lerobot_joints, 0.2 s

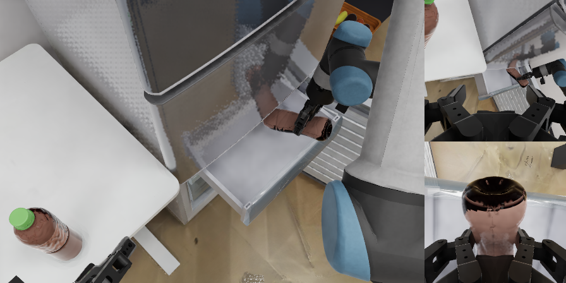R joints -235 -37 124 -162 -81 117, 365 -471 -106, -3 30 -95, -11 95 30, 52. L joints -204 -68 157 -225 -121 -30, 355 98 217, 35 -73 -59, -28 -68 67, 85. Camera 187 59 757, 33 -33 -89, -71 -71 0
{"right_j1.pos": -235.0, "right_j2.pos": -37.5, "right_j3.pos": 124.3, "right_j4.pos": -161.6, "right_j5.pos": -81.3, "right_j6.pos": 117.5, "right_grip.pos": 62, "left_j1.pos": -204.0, "left_j2.pos": -68.1, "left_j3.pos": 157.1, "left_j4.pos": -225.4, "left_j5.pos": -121.4, "left_j6.pos": -29.8, "left_grip.pos": 100}

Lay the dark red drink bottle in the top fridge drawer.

{"right_j1.pos": -233.8, "right_j2.pos": -34.7, "right_j3.pos": 124.3, "right_j4.pos": -170.0, "right_j5.pos": -79.4, "right_j6.pos": 124.4, "right_grip.pos": 15, "left_j1.pos": -204.0, "left_j2.pos": -68.1, "left_j3.pos": 157.1, "left_j4.pos": -225.4, "left_j5.pos": -121.4, "left_j6.pos": -29.8, "left_grip.pos": 100}
